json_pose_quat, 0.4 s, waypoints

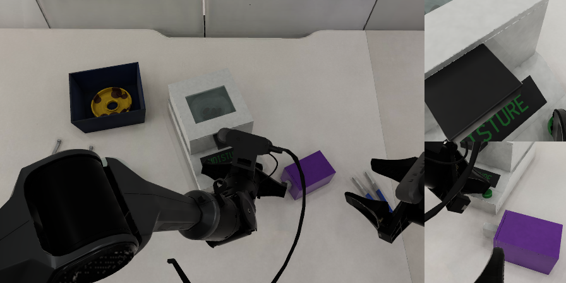R 250 -228 140, 58 65 -50, 75 -66 0, 68. L 326 -58 51, 72 -22 -66, -30 -96 0, 0. Camera 3 7 713, 49 1 -87, 1 -100 0
{"right": {"position": [0.250, -0.228, 0.140], "rotation": [0.205, -0.790, -0.355, -0.456], "gripper": 0.068}, "left": {"position": [0.326, -0.058, 0.051], "rotation": [0.061, 0.901, -0.136, 0.407], "gripper": 0.000}}

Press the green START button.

{"left": {"position": [0.331, -0.061, 0.060], "rotation": [0.064, 0.897, -0.133, 0.417]}}
